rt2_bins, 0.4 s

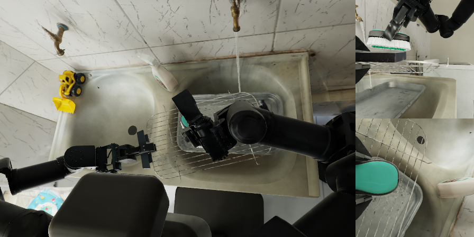R 315 -28 189, 34 41 -85, 59 -79 -15, 50. L 252 140 133, 27 -96 -4, -1 4 -100, 14. Camera 145 -196 867, 27 30 -91, 8 -95 -29

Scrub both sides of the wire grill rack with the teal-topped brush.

0 118 134 129 126 127 140 252 107 160 131 124 128 142 255
